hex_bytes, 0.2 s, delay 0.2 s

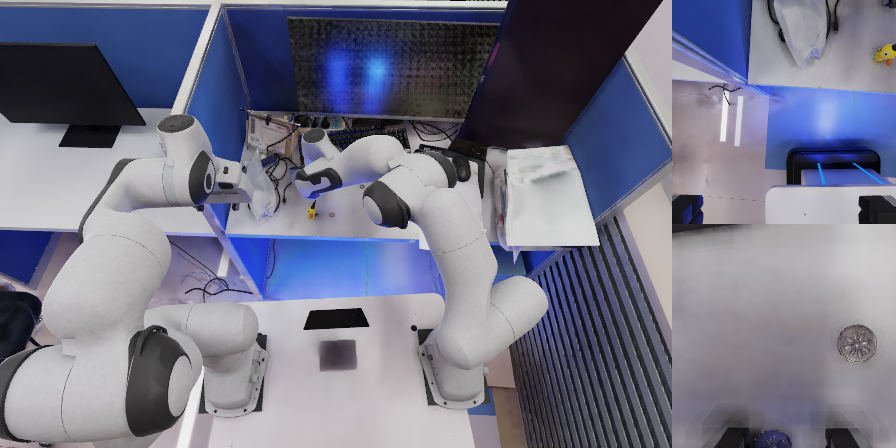R -66 1103 782, 3 100 3, 100 -3 1, 37. L -312 787 497, 0 100 -5, 100 0 2, 78. Camera 1115, -1 87 49, 100 1 0

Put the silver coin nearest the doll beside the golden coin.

7FA8007FF800800800867800800800800800800018
